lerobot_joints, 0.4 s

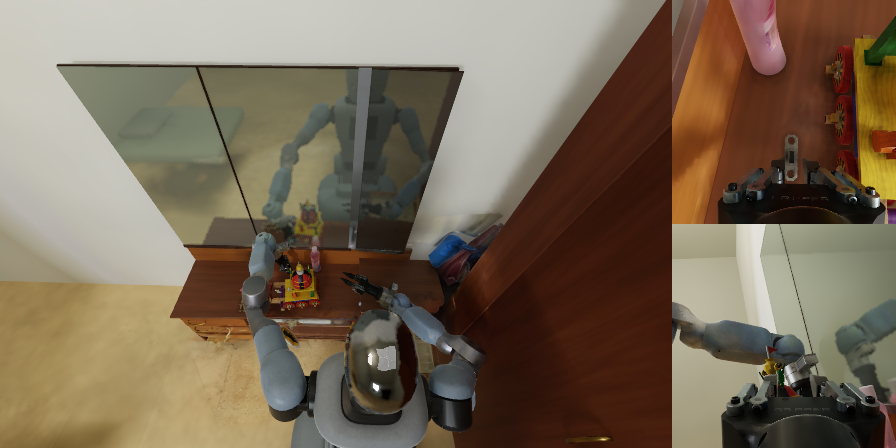R joints -26 59 -31 70 71 26 -49, 516 63 241, 28 91 32, 95 -23 -21, 35. L joints -14 -61 60 -19 -19 -5 74, 643 352 50, 4 -29 -96, -99 -16 1, 20. Camera -124 76 1340, 66 2 -75, 3 -100 0
{"right_j1.pos": -26.4, "right_j2.pos": 58.9, "right_j3.pos": -31.2, "right_j4.pos": 69.9, "right_j5.pos": 70.8, "right_j6.pos": 26.2, "right_j7.pos": -49.5, "right_grip.pos": 34, "left_j1.pos": -14.1, "left_j2.pos": -61.3, "left_j3.pos": 59.9, "left_j4.pos": -19.2, "left_j5.pos": -19.1, "left_j6.pos": -5.2, "left_j7.pos": 73.5, "left_grip.pos": 19}

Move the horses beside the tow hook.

{"right_j1.pos": -26.4, "right_j2.pos": 58.9, "right_j3.pos": -31.2, "right_j4.pos": 69.9, "right_j5.pos": 70.8, "right_j6.pos": 26.2, "right_j7.pos": -49.5, "right_grip.pos": 35, "left_j1.pos": -17.3, "left_j2.pos": -50.5, "left_j3.pos": 60.1, "left_j4.pos": -37.4, "left_j5.pos": -18.5, "left_j6.pos": 2.1, "left_j7.pos": 73.9, "left_grip.pos": 33}
